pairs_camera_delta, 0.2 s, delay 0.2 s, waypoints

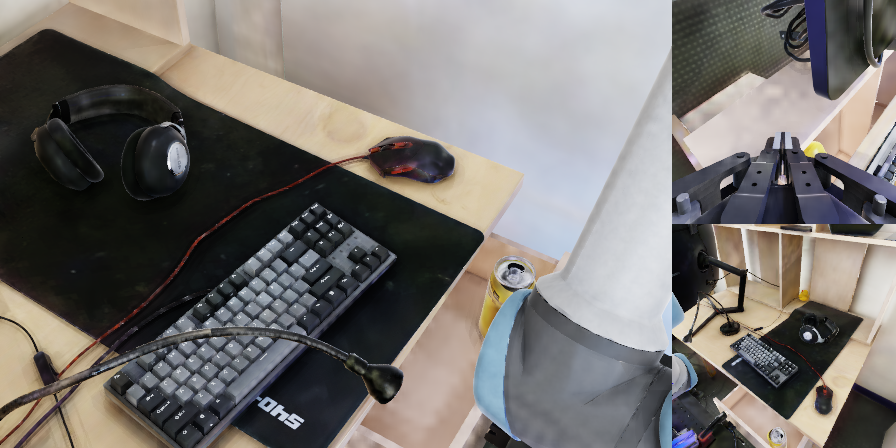R 317 83 1151, -70 63 33, -53 -15 -84, 1. Camera 852, 0 -69 -72

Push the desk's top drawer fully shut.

position x=+0 y=+17 z=+32 rotation rx=-9.9 ry=-5.8 rz=+18.7 grip=-1
